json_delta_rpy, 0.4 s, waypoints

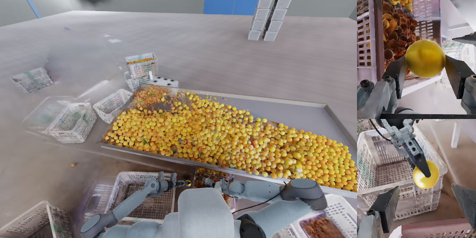R 318 -49 415, 31 85 -42, 94 -34 0, 65. L 338 0 392, 19 -85 -50, -19 -53 83, 44. Camera -50 67 1504, 70 -2 -72, -6 -100 -2

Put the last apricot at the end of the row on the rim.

{"right": {"position": {"x": 20.3, "y": 44.5, "z": -23.6}, "rotation": {"roll": 0.1, "pitch": 0.0, "yaw": 0.0}}, "left": {"position": {"x": 0.4, "y": -0.2, "z": 0.5}, "rotation": {"roll": -0.1, "pitch": -0.1, "yaw": -0.1}, "grip": 0.34}}
